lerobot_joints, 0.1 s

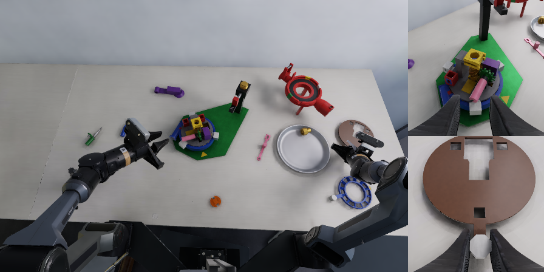R joints -39 110 -36 -7 -22 4, 335 -511 31, 59 -34 -73, -49 -87 1, 18. L joints 1 71 -24 89 -38 -61, 283 172 192, 62 -60 -51, -70 -71 -2, 27. Camera -17 24 871, 42 2 -91, 5 -100 0
{"right_j1.pos": -38.7, "right_j2.pos": 110.5, "right_j3.pos": -36.3, "right_j4.pos": -7.5, "right_j5.pos": -22.4, "right_j6.pos": 4.2, "right_grip.pos": 18, "left_j1.pos": 0.8, "left_j2.pos": 71.2, "left_j3.pos": -24.4, "left_j4.pos": 89.0, "left_j5.pos": -38.1, "left_j6.pos": -60.8, "left_grip.pos": 27}

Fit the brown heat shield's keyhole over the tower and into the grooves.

{"right_j1.pos": -38.6, "right_j2.pos": 108.2, "right_j3.pos": -36.6, "right_j4.pos": -8.6, "right_j5.pos": -21.5, "right_j6.pos": 5.5, "right_grip.pos": 5, "left_j1.pos": 0.8, "left_j2.pos": 71.2, "left_j3.pos": -24.4, "left_j4.pos": 89.0, "left_j5.pos": -38.1, "left_j6.pos": -60.8, "left_grip.pos": 27}
